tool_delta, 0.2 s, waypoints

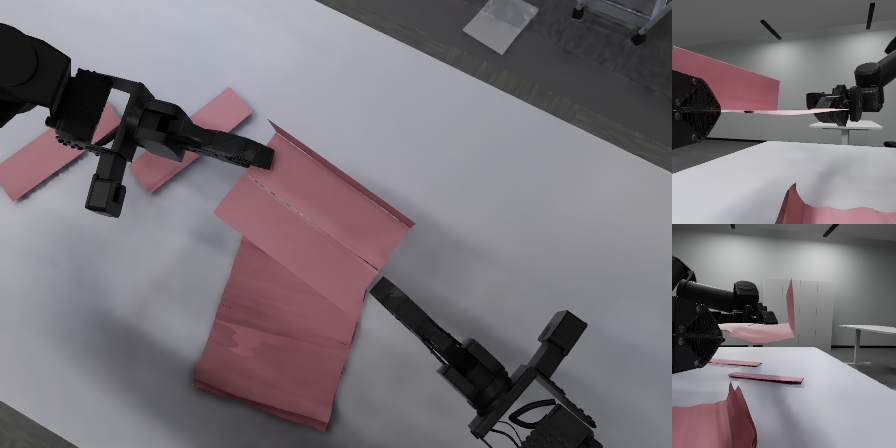R 59 587 21, -71 14 69, 11 99 -8, 0. L -93 580 188, 96 0 -27, 0 100 0, 1. Camera 748, 0 98 17, 100 0 0

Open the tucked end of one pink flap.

R498500504500500500500 L500500500500500500499
